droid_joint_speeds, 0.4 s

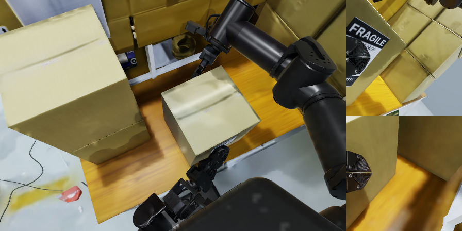R joints -73 -30 68 -47 -23 65 84, 515 -221 181, -20 58 -79, 51 -63 -59, 0. L joints 2 24 -58 -100 -43 -17 4, 225 -205 181, 37 -93 0, -63 -25 -73, 0. Camera 162 25 896, 34 -16 -93, -42 -91 0

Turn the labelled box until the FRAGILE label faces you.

[-0.14, -0.46, -0.14, -0.60, -0.07, 0.13, 0.00, 1.00, 0.01, 0.16, 0.00, -0.62, 0.21, 0.15, -0.59, 1.00]
